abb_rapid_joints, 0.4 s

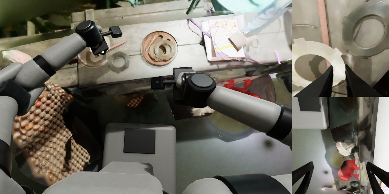R joints -54 72 -75 -141 -7 57 -57, 297 -184 137, -1 1 -100, 100 -1 -1, 89. L joints -43 28 -53 -86 -15 67 -64, 503 149 57, 1 0 -100, -89 -45 -1, 20. Camera 145 -76 744, 20 3 -98, 1 -100 -3
T_ROB_R: MoveAbsJ [-53.6,72.4,-75.3,-141.1,-7.1,57.4,-57.1], vmax, fine, tool0;
T_ROB_R: g_MoveTo 89.2;
T_ROB_L: MoveAbsJ [-43.4,28.0,-52.5,-85.7,-14.8,67.2,-63.8], vmax, fine, tool0;
T_ROB_L: g_MoveTo 19.8;

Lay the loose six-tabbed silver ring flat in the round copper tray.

T_ROB_L: MoveAbsJ [-43.5,27.9,-52.8,-85.6,-14.9,68.1,-63.8], vmax, fine, tool0;
T_ROB_L: g_MoveTo 0.0;
